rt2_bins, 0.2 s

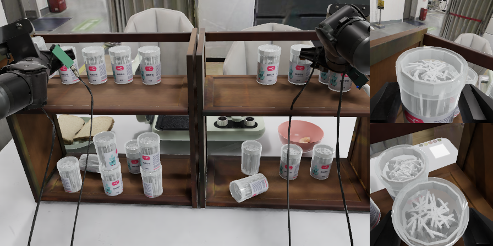R 464 -304 327, 74 -34 -58, -42 -91 0, 49. L 435 344 364, 92 37 -11, 38 -90 19, 49. Camera -249 -31 604, 86 8 -50, 7 -100 -3

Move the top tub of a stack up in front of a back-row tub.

0 129 128 126 128 129 128 137 133 129 122 135 134 138 138
